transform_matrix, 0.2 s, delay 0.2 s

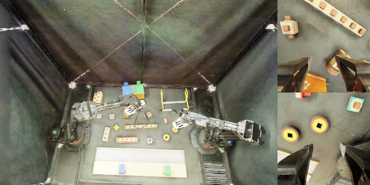R 72 -276 110, 1 2 -100, 43 -90 -1, 51. L 178 48 85, -2 2 -100, -56 83 3, 51. Camera -224 7 1240, 44 1 -90, 3 -100 0
right matrix: 0.901 0.435 0.009 0.072 0.434 -0.901 0.019 -0.276 0.017 -0.013 -1.000 0.110; gripper: 0.051
left matrix: -0.827 -0.561 -0.018 0.178 -0.562 0.827 0.020 0.048 0.004 0.026 -1.000 0.085; gripper: 0.051

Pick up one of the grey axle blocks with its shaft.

right matrix: 0.898 0.441 0.000 0.071 0.441 -0.898 0.007 -0.276 0.004 -0.006 -1.000 0.107; gripper: 0.052
left matrix: -0.831 -0.556 -0.009 0.177 -0.556 0.831 -0.008 0.022 0.012 -0.002 -1.000 0.092; gripper: 0.052
